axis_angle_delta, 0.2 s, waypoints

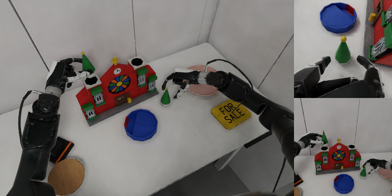R 555 -213 60, -16 69 -70, 97 24 1, 58, tips -11 111 179, -9 191 179, -9 118 108, -35 125 113, -59 129 105. L 666 84 262, 5 -97 -25, 99 2 11, 36, tips 8 120 181, 8 179 179, 12 122 112, 39 125 116, 64 129 106. Camera 92 140 789, 53 -28 -80, -46 -89 0

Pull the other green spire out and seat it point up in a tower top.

right position: 0.0 0.0 -0.2; rotation: -0.37 0.17 -0.92 0.5; gripper: 5.8; thumb: 0.0 0.1 0.0; index: 0.0 -0.1 0.0
left position: -0.3 0.4 -0.6; rotation: -0.38 -0.88 0.28 1.2; gripper: 1.6; thumb: 0.0 -0.1 0.0; index: 0.0 0.0 0.0
